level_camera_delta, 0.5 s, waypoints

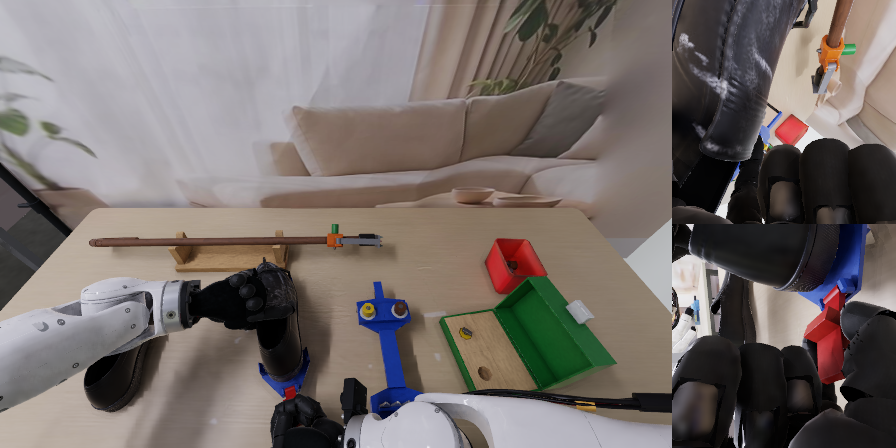R -79 554 110, -20 78 59, 96 4 27, 22, tips -9 -134 200, 9 -163 201, -4 -124 119, -5 -129 104, 21 -117 96. L -134 513 275, 33 92 20, 88 -38 28, 62, tips -38 115 207, -12 191 202, -4 128 108, 4 136 94, 15 128 80. Camera 622, -1 72 70, 100 1 0

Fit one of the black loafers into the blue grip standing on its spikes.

R500501495499499500478t500500500i500500500m500500500r500500500l500500500 L502503499503500500458t500500500i499501500l500500500
